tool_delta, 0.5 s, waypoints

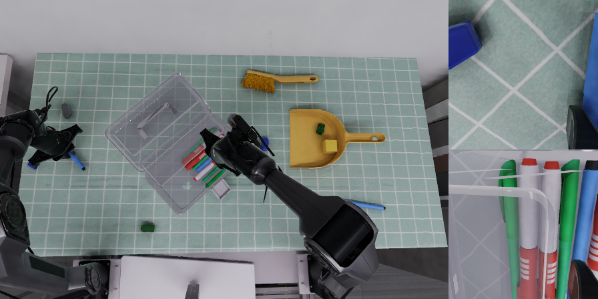R 30 809 162, -12 98 13, 67 18 -73, 19. L -383 846 171, 2 100 -5, 73 2 68, 10. Camera 868, 6 98 21, 100 -6 0

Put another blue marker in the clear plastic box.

R524544441498500513499 L447556406496510532490
